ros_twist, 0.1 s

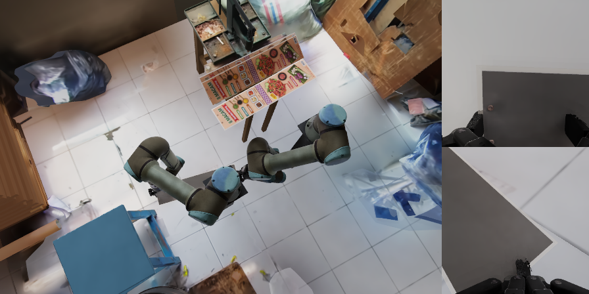R 127 91 15, 53 37 -77, 57 -82 0, 0. L 261 598 9, -30 2 -95, -21 -98 4, 88. Camera -208 429 2247, 24 -14 -96, -52 -86 0

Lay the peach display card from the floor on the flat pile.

right_twist: {linear: {x: 0.000, y: 0.000, z: 0.000}, angular: {x: 0.00, y: 0.00, z: 0.00}}
right_gripper: {position: 0.000}
left_twist: {linear: {x: -0.003, y: -0.002, z: 0.007}, angular: {x: 0.02, y: 0.02, z: -0.11}}
left_gripper: {position: 0.088}
